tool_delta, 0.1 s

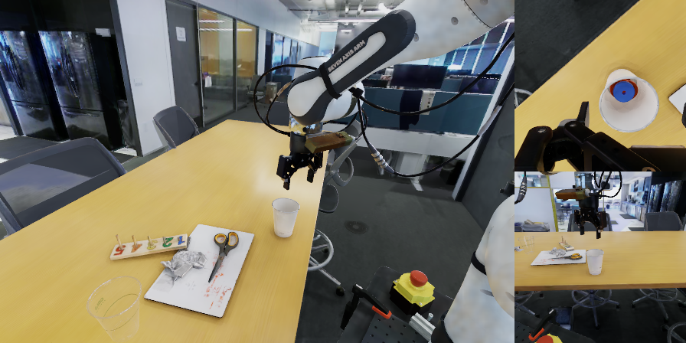R 135 351 661, 0 100 1, -85 0 -53, 87. Camera 547, 1 42 91, 100 -3 0

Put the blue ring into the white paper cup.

done
